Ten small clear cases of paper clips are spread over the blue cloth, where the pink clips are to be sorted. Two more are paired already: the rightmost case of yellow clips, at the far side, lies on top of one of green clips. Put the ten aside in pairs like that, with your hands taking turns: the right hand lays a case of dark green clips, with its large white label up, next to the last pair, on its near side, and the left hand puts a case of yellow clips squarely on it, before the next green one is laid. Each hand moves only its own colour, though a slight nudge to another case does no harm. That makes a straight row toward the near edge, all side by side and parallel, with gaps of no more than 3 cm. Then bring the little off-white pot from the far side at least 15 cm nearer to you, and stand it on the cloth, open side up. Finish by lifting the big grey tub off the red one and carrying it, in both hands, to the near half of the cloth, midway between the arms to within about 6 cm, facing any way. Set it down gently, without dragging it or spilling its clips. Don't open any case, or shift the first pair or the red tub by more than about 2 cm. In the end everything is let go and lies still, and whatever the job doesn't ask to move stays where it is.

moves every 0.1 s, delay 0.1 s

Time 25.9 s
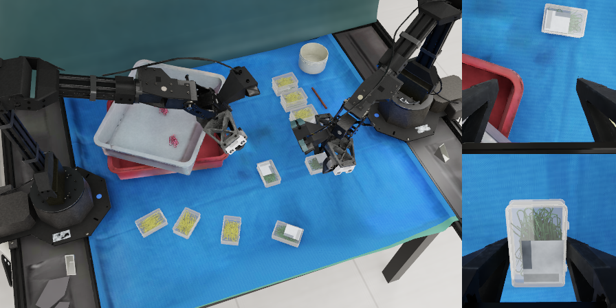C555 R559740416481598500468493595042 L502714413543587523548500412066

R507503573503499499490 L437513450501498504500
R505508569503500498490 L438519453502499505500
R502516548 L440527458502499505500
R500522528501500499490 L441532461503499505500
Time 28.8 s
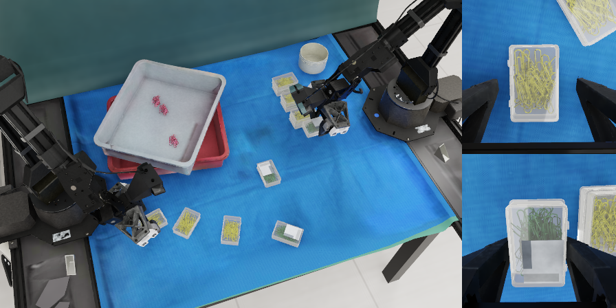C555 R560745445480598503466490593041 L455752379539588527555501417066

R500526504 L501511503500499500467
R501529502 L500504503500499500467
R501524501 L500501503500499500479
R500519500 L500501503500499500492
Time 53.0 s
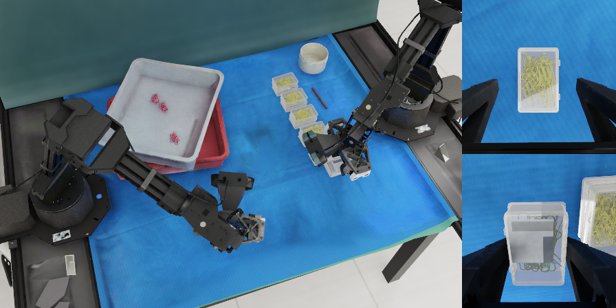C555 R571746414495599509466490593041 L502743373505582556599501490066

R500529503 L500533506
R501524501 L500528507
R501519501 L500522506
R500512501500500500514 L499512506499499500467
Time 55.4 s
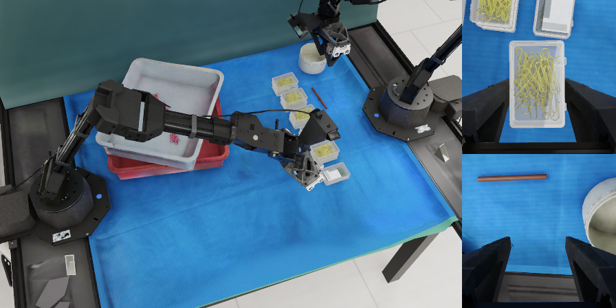C555 R568728496502600493465507593045 L552737410546584528545505411041

R499520526496502499500 L526505508498509495490
R498516509 L517500501499504495490
R496507503 L512492498499502495490
R497502499 L510487498499501495490
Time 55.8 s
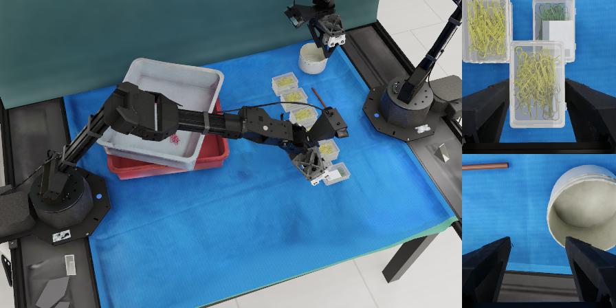C555 R569733506504599490467511594045 L557742414549585522536503407041

R497502499 L510485498500501495490
R497501499 L510485499500501495490
R497501499 L510485499500501495490
R498501499 L507488499500501497490
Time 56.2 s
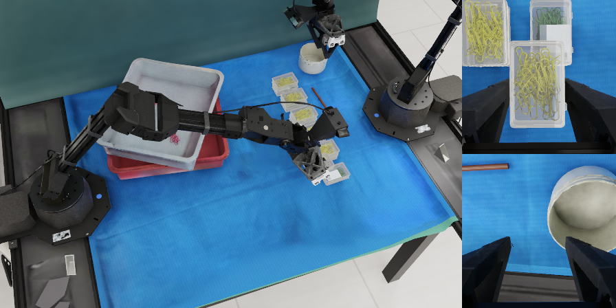C555 R568733506504599489467512594045 L558741413550584521535502406041

L504491499
R498499500 L502494499
L501496499
L500498499
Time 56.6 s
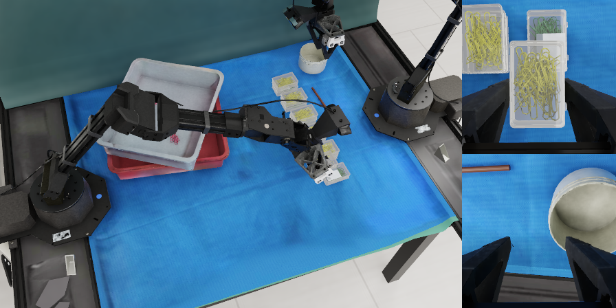C555 R568733506503599488467512594045 L560739413552583521535502406041

L500498499
L500498499
L500498500
L500498500
L500498499
L500498500
L500498500
L500498500
L500498500
L500498500
L500498500
L500498500
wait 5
L507508501499499503490
L515515502499499506490
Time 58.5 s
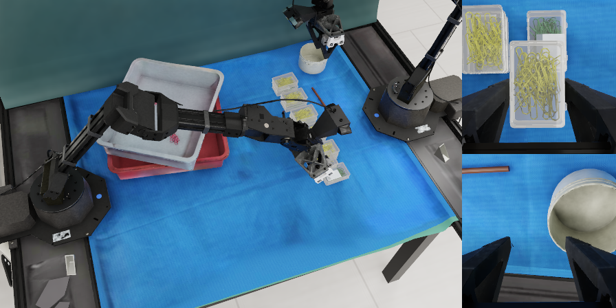C555 R568733506503599489467512594045 L560738413552583521535502406041

L524524502498499509490
L528532503498498512490
L521534502498498510490
L511536501499499507490
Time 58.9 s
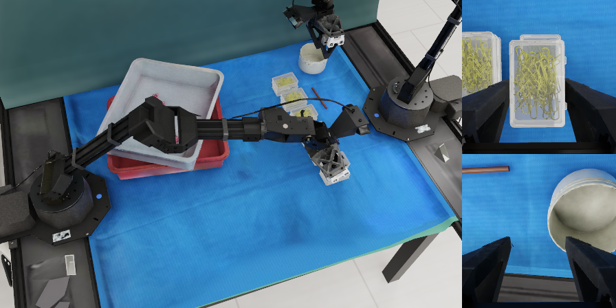C555 R568733506503599489467512594045 L569742414545587520536503407041

R503514501500500499489 L502531500500500504490
R507527502500499499489 L498526500500500504490
R509537501499499498494 L497523500500500503490
R509540501 L497524500
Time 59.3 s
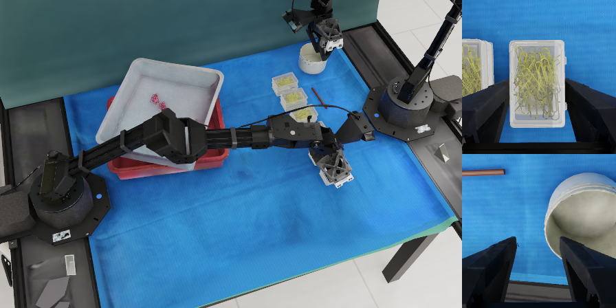C555 R568738506503599489466512593035 L570748414542589520537503407041

R507533501 L498519500500500502514
R506526500 L496520500500500503511
R505515498499501499465 L495519500500500504508
R505508498499501499465 L495518500500500504500
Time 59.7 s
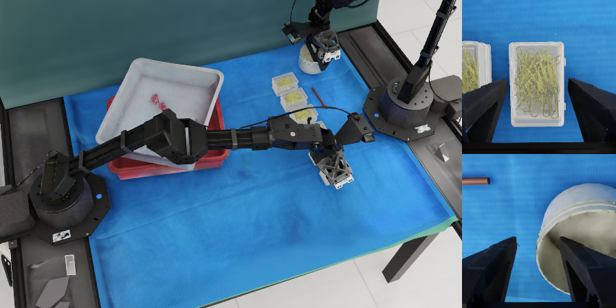C555 R568748507504599489466512593028 L571749414543588520537503407051

R506505498499501499479 L497500500500500502500
R506504498 L500479500500500500500
R506504498 L487467504499497501500
R506504498 L474460507498495501500
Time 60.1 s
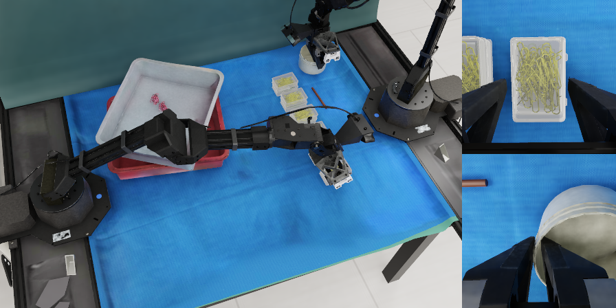C555 R568749507504599489466512593004 L570748414540589519537504407051

R506504498 L453459515497491503500
R506504498 L437462521496487504500
R503490500500501500497 L427466525495485504495
R500476503501501501497 L424469525494485504495
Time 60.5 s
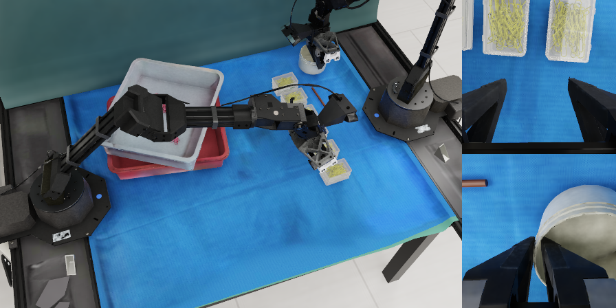C555 R568749507504599489466512593004 L553735418535592520546501411051

R504473490 L423474523494485504494
R507475477500501500497 L422476522493485505500
R514484453 L422479522493485505500
R517491434 L421482522492485505500
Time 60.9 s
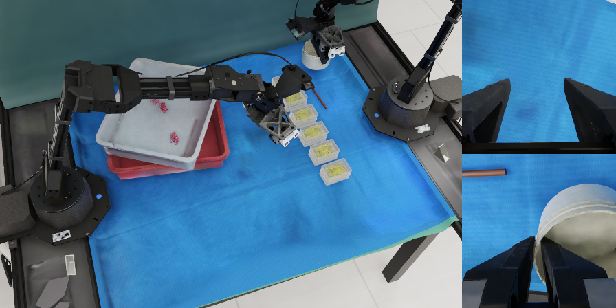C555 R570741502503599489467511594004 L527724426528594518561497421045

R518494424 L420484521492485505500
R520496421 L420486520492485505500
R521497421 L420489520491485505500
R522497421 L420492519491486505500
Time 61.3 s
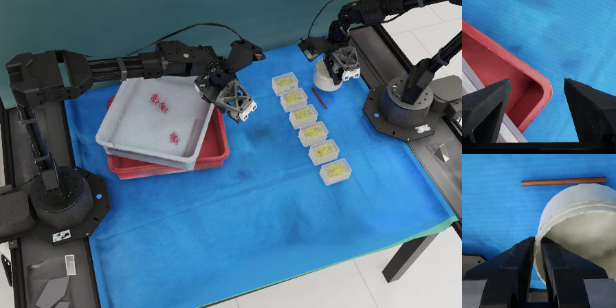C555 R576738477502599489468511594004 L500715433522596515574493433045

R521500427 L419494520491486505500
R520504434 L420496519490486504500
R513513454 L420498519489485504500
R507520472 L421500518489485504500
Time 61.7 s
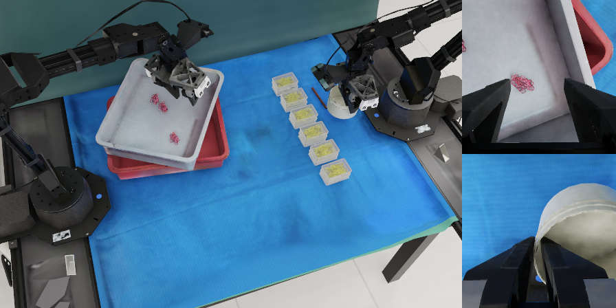C555 R583737451502599488467512594004 L472709441518598510584490447045

R503517489 L421502518489485503500
R502509496 L422503517488486503500
R502505499 L428508516488487502500
R503503500 L433512514488487501500
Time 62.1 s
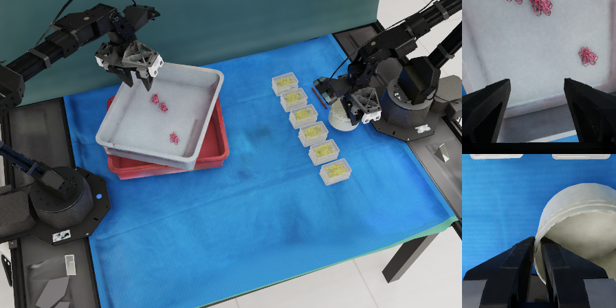C555 R583741447502599488466512593004 L444706448516599504592487464045

R503503500 L455520510491491500500
R503503500 L473526507493494500500
R502503500 L491523502494498500500
R501502501 L498518500495500501500
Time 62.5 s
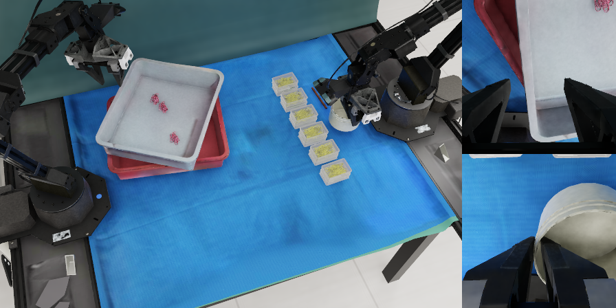C555 R584742447503599488467512593004 L428709453516599501595485474045

L500514499495500501500
L500513498494500501500
L500513498494500501500
L500513498494500501500
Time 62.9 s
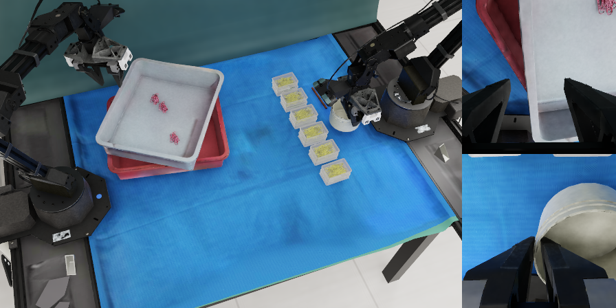C555 R584742447503599488467512593004 L428710453516599502595485474045

L500509498496500501500
L500505499
L500502499
hold
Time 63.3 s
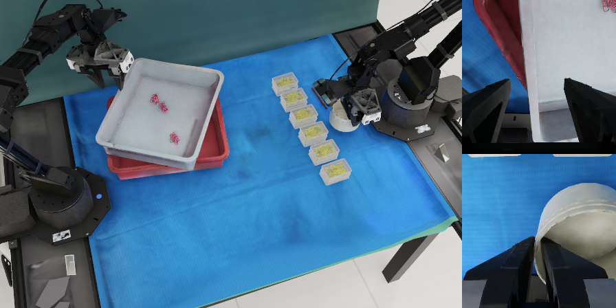C555 R584742447504599488467512593004 L428713453515599497596484475045

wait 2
R500509500501500502497
R499518501502499504497
R499521501502499503497
R500519499
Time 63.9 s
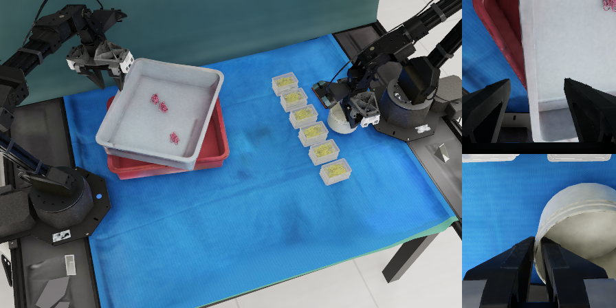C555 R583746447501599489466510594004 L428713452515599497596484475045

R501512499500500500523
R501506499500500500523
R502503500500500500517
R502501499
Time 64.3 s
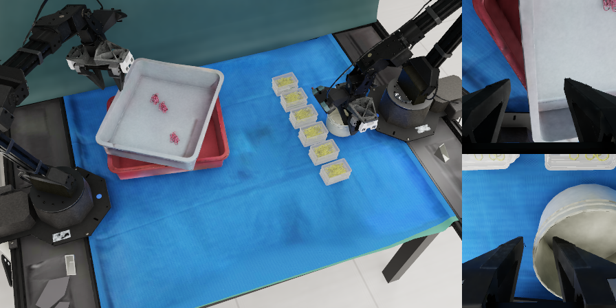C555 R583750447500599490466509594025 L428713452515599497596484475045

R498487498500499501500
R495474497499499502500
R485462496500497503500
R476457496501494503500
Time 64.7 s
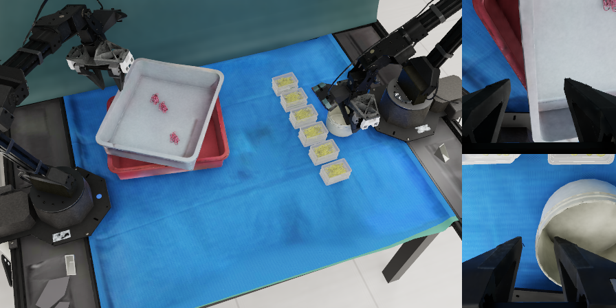C555 R583745447499599490465509593026 L428713452515599497596484475045

R457462495503488502506
R442469494505483501506
R431473493506480502510
R426472492505479503507
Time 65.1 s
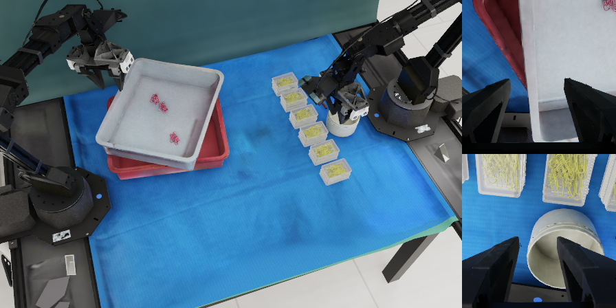C555 R569733445500600494451505587032 L428713452515599497596484475045

R423470492505479505510
R423469493505479505507
R422468493505479506500
R422467494504479506500
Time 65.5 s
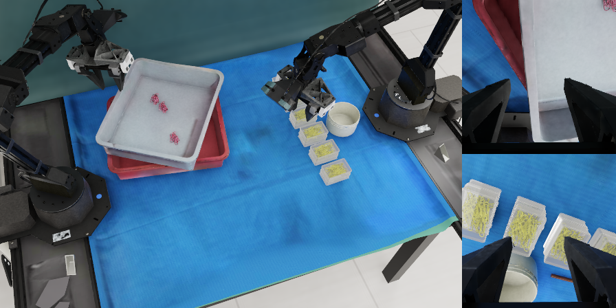C555 R543725441498600500429498570043 L428713452515599497596484475045

R423467494504479507500
R423466494504479507500
R424464493503479508500
R425463494503479508500
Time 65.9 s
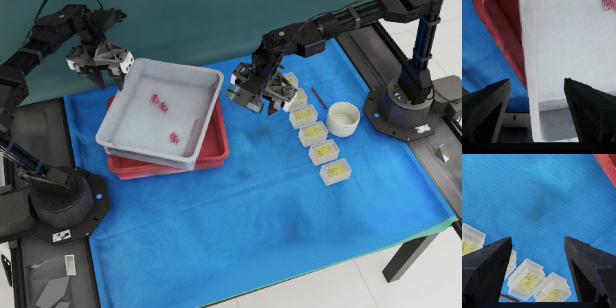C555 R517717438492600504412491547043 L428713452515599497596484475045

R433468495502482508500
R442474496501485507500
R461488498501490505500
R478501500500494504500
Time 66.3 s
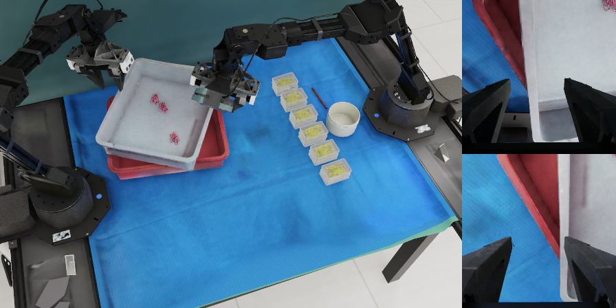C555 R495712435486599505405486526043 L428713452515599497596484475045

R490498501500498504500
R494490501499499504500
R498486501499500503500
R498486501499500503500
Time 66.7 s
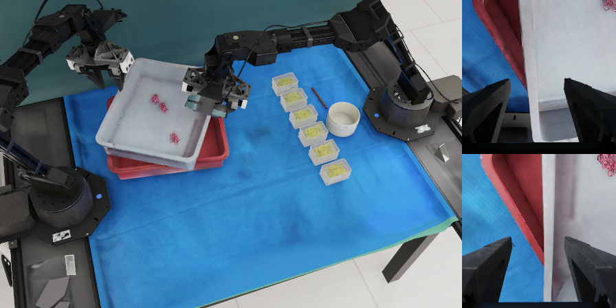C555 R491715434486599505404485522043 L428713452515599497596484475045

R498484501499500504500
R498484500499500504500
R499485501499500503500
R499486501499500503500
R500489500
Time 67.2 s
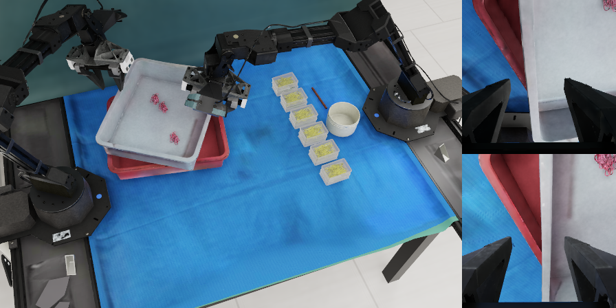C555 R491714435485599504404484522043 L428713452515599497596484475045

R500494500
R500497500
hold
hold
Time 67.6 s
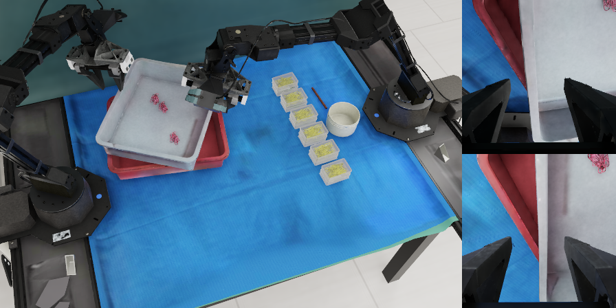C555 R491712435483598504404483522043 L428713452515599497596484475045

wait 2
R497519502501500499500 L500513500500499500495
R493537503501500497500 L500526500499499500495
R491544504501500498500 L502533499
R490546504500501499500 L504535499500499500500
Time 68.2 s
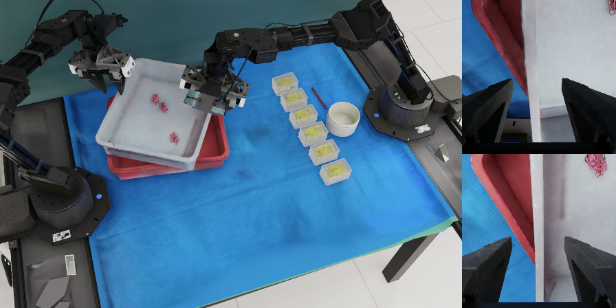C555 R489716435482598504404482522043 L428718453515599497596484476040

R493536503500500499489 L504527499501500500491
R497531502500500498489 L504519498500500500491
R500524501501500497488 L503510498500501500490
R502518500501500497494 L502505498500501500494
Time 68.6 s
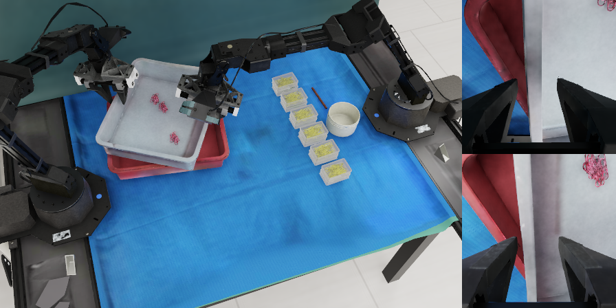C555 R486724436480598503405480523032 L429727453515599497596484477031

R503515500501500497492 L501502498500501500493
R503514501501500497495 L501501498500500500495
R503514501501500497493 L501501498500501500493
R503514501501500497495 L501501498500501500495
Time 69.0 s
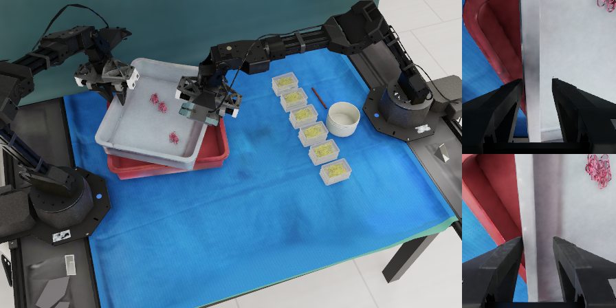C555 R486725436481598503405481523023 L429728453515599497596484477023

R502510501500501498478 L501500499500500500478
R501506501500501499480 L501500500500500500480
R500503501500500500492 L502500500500500499492
R499502502500500500494 L503500499500500499494
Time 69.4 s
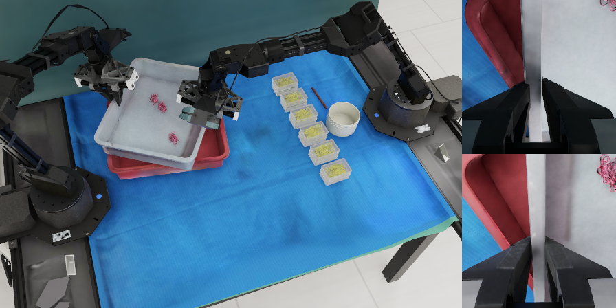C555 R486727436483598504404483522007 L428728452515599497596485477006

R499502502500500500494 L503500499500500499494
R499501501500501500494 L503499499500500499494
R498496501 L503494501
R496492501500500501494 L504488503502500499494
R496487501 L503485502501500499494
R497484502 L503482502
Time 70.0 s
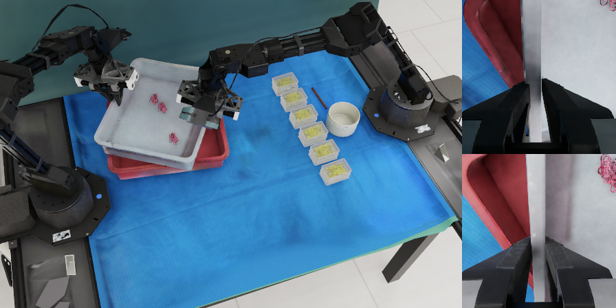C555 R487726435484599503404483522007 L428727452515599497596485477006

R498484502 L502481502
R499485503501500501493 L502481501501500499494
R499487503 L502485502
R498490503 L503489503
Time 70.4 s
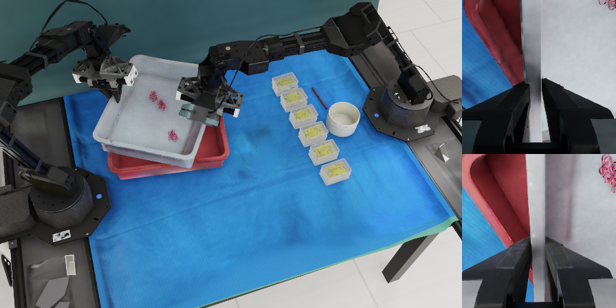C555 R487723435484599504404484522008 L428724451515599496596484477006

R498492503 L502491503
R498493503 L502492504
R498493504 L502492504
R498493503 L502493504
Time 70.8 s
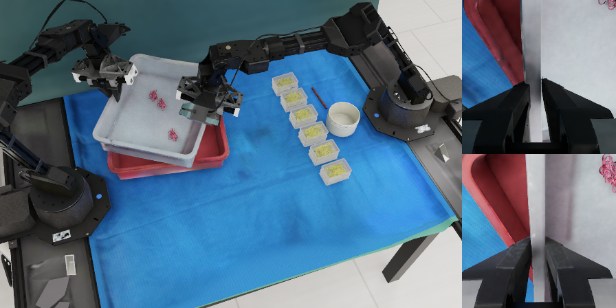C555 R487723435484599504404484522008 L428723451515599495596484477006

R498494502 L502494503
R498494502 L501496502
R498495501 L501497501
R498497501 L501498501
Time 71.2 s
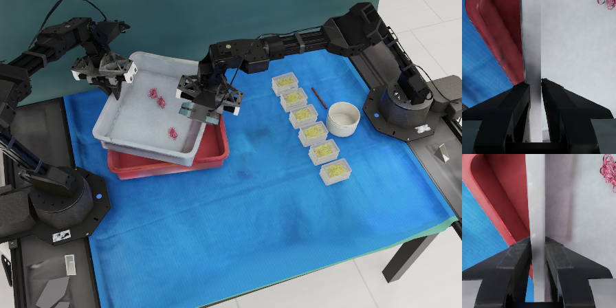C555 R487722435484599505404483522008 L428721452515599496596484477006

R498497501
R498497501
R498498501
R505496495499502501493 L507501496500501500494
R512494488499504501493 L513503491499503500494
R521495476499507501493 L525503485499507500494
R527496467500509501493 L532504480499509501494
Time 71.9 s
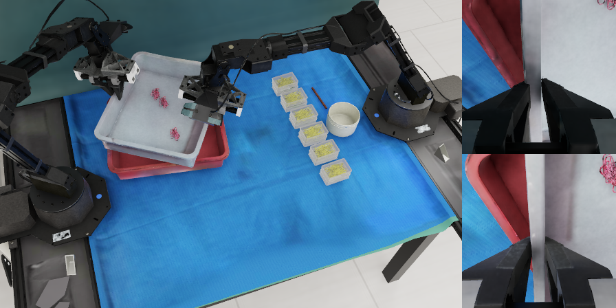C555 R489721433484599505404484524008 L431721451515599496595484475006

R533497459500511501493 L540504478499511501494
R537498455500512501493 L546504477499512501494
R538498454500513501493 L548505475499513501494
R539498454500513501493 L549505475499513501494
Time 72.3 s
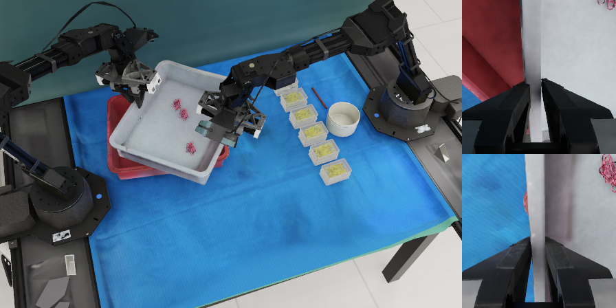C555 R501721418485599506409483537008 L446721443515599494591484462006

R538499455500513501493 L549505474499513501494
R538500456501513500493 L549505475500513502494
R536501456501513500493 L549505475500513502494
R535504455501513499493 L550505475500513502494
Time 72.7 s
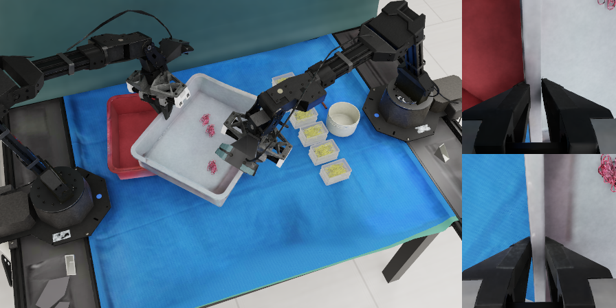C555 R515721401485599508416483551008 L464721434514599492584483449006

R535504456501513499493 L550505474500513502494
R535504456501513499493 L550505474501513501494
R534504456501513500493 L551505473501514501494
R534504456501513500493 L551506473501514502494
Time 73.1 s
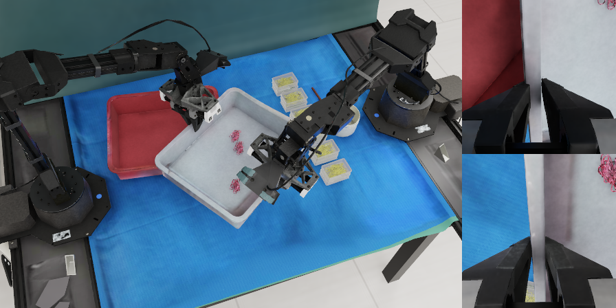C555 R528720384487599509424484563008 L483721425513599489576483437006

R533508457502513499493 L550508473501514502494
R531511459502513499493 L549511473501513502494
R526521466502511499493 L541521477501511502494
R522529473502509499493 L533530480501510502494
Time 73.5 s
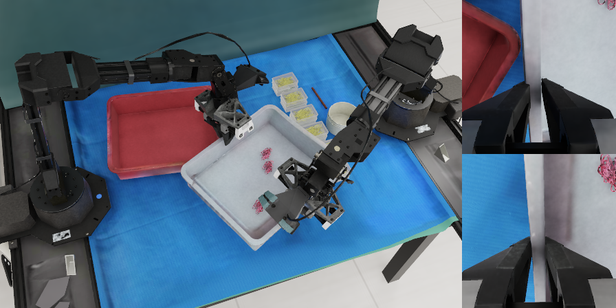C555 R540722369488599511435484574008 L502723416512599488565483426006

R516542483502507499493 L520543486501507502494
R512551491503505499493 L511552489500506503494
R507549497502504499493 L505545494501504502494
R502541499 L502536498501503500494
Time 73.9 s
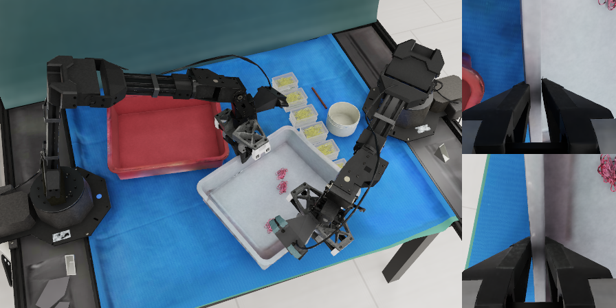C555 R545734362489599512440484578008 L511735411511599487560483422006

R501531501 L499525499
R501525503 L498520500
R501518504 L497513500
R502513504 L496509500
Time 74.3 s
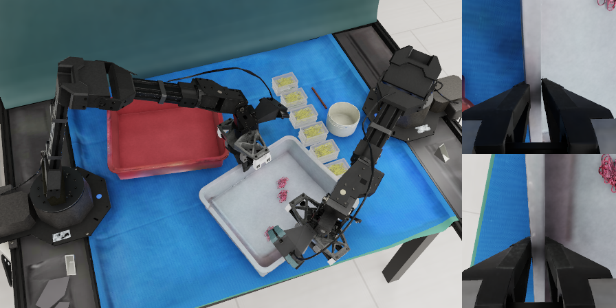C555 R545742361489599512441484579008 L512742411511599487559483421006

R502510504 L496506500
R501509504 L496505500
R502509504 L496505500
R502509504 L496505500
R502508504 L497504500
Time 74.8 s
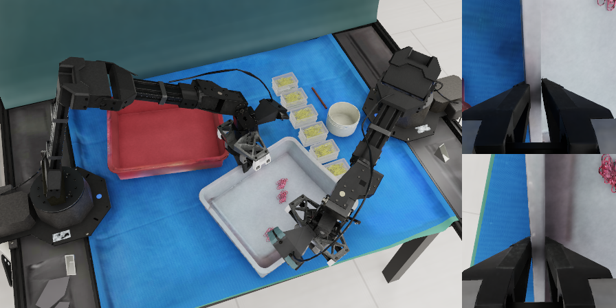C555 R545743361489599512441484579008 L512743411512599488559483421006

R502506504 L497503499
R502506503 L496503499
R502506503 L497503499
R502505503501500500523 L497502499500500502524
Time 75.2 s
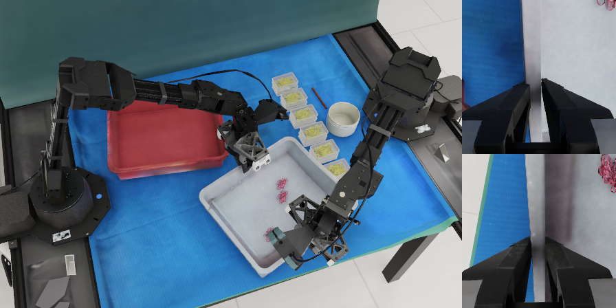C555 R545743361489599512441484579008 L512744411512599488559483421006

R502505503501500499523 L498501499500500501524
R502504502501500499518 L499500500500500500518
R502501499 L500500504
R502492495499499501500 L501494506
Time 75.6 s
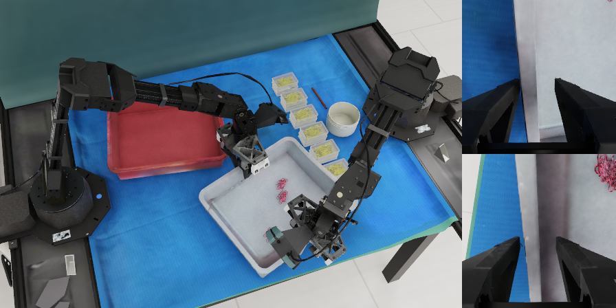C555 R545745362490599514442483579030 L511744409510599487558484420029

R501484493 L500490506
R501475492 L499478507
R503468491 L500467509
R505461490498499501514 L501456511501498497515
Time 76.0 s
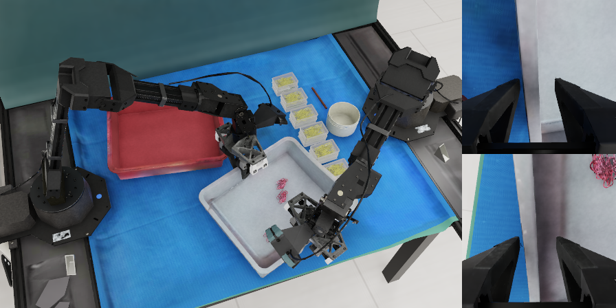C555 R545741362490598515442482580030 L509743409507599486558485420029

R506454488497499501514 L501450513502498497515
R506458490498498501508 L502456512501498497509
R506466492498498501500 L502464511501498496500
R504476494498498501500 L503476509501498496500
